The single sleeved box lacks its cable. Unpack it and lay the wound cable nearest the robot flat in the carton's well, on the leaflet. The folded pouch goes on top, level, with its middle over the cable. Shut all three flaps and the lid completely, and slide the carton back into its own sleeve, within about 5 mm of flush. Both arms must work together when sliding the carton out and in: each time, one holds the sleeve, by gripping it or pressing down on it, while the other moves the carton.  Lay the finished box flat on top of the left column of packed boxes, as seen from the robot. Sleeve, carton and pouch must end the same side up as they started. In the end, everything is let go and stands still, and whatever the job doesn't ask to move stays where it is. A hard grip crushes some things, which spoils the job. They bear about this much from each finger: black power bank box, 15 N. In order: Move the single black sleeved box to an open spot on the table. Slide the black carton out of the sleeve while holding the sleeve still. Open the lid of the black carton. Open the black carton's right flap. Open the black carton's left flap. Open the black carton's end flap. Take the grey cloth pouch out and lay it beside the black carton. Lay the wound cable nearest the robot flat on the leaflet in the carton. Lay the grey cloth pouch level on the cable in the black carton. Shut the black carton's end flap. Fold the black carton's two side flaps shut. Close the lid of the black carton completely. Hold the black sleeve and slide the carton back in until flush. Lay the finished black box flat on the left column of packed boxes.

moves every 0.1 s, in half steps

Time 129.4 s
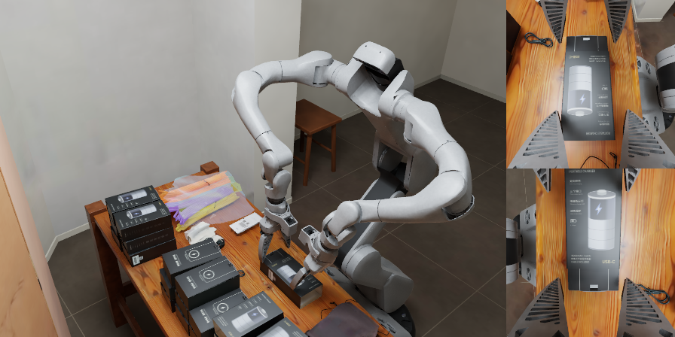C534 R514820581500600499419500441109e488690639 L540820550480594528581499559112e616683500 E500549

R501498496 L487492494
L490496493
L492496494
L492496494
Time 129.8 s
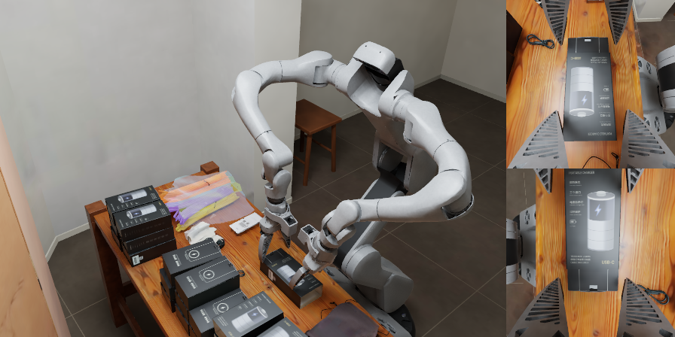C534 R514820581500600499419500441109e488690639 L539819549480594528581500558112e615683500 E500549

L493498496
L497498498
hold
hold
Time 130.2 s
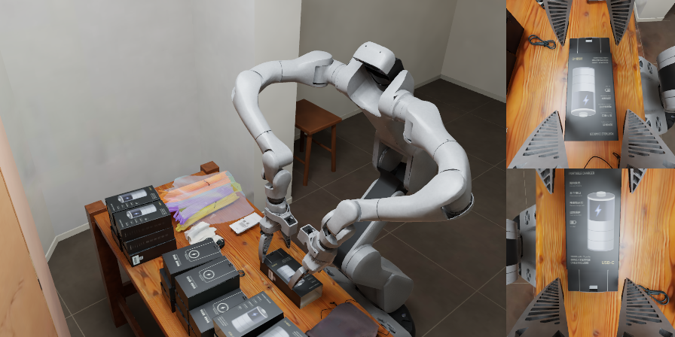C534 R514820581501600499419500441109e488690639 L538819549479594528581501559113e615683500 E500549

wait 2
R500506500 L500506500
R498510499 L498510499498500499500
R500514500 L500514500
R503514499 L503514499
